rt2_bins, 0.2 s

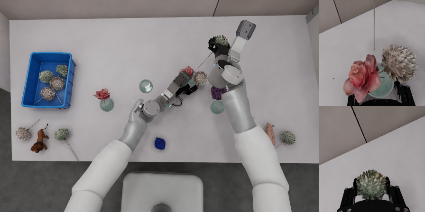R 716 -259 175, 81 -18 -56, -35 -91 -22, 50. L 634 -165 27, 62 -68 -38, -74 -67 0, 60. Camera 295 -15 895, 25 -1 -97, -4 -100 0

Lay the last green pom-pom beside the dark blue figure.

0 128 128 129 128 127 128 191 128 128 128 128 128 128 91
